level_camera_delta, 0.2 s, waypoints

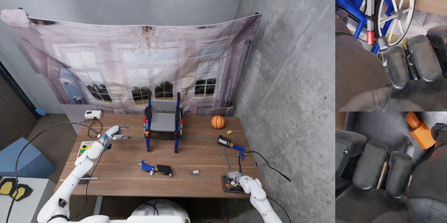R 471 1211 425, 6 96 -26, -31 -23 -92, 32, tips -55 -136 234, -52 -176 234, -25 -138 135, -4 -141 131, 14 -147 123. L -241 1003 696, 74 64 18, -23 0 97, 57, tips -67 130 222, -67 200 223, -30 148 123, -9 149 120, 11 155 112. Camera 1244, 3 74 67, 100 -3 0

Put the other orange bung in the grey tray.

R494466504502501501503i500501500 L500500500500500500503t500501500i500500500
